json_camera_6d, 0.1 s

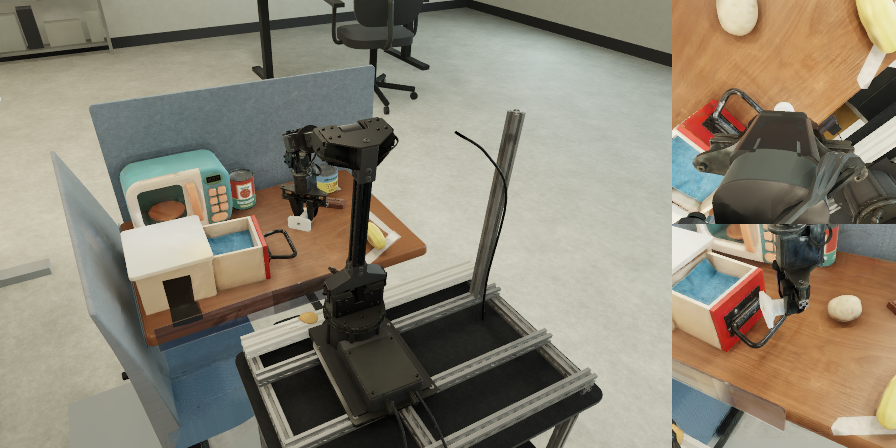R -62 -20 974, 0 83 56, 94 19 -28, 18. Camera 652, 0 -82 -57
{"arm": {"position": [-0.062, -0.020, 0.974], "rotation": [0.341, -0.529, 0.777, 0.940, 0.193, -0.281], "gripper": 0.018}}

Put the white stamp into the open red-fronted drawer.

{"arm": {"position": [-0.119, -0.039, 0.941], "rotation": [0.521, -0.493, 0.697, 0.854, 0.303, -0.424], "gripper": 0.006}}
